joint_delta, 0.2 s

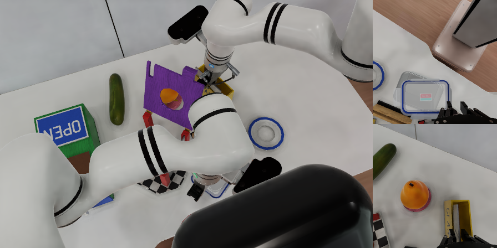R joints 74 97 -139 -42 -109 -69 199, 472 -160 103, 21 -7 -98, 33 -93 14, 19. L joints -79 -117 130 84 117 97 -125, 214 -28 132, 0 0 -100, -52 85 0, 23. Camera 99 56 767, 38 -15 -91, -36 -93 0

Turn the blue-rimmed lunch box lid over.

R500500500501500501499501 L506494511490508487504499
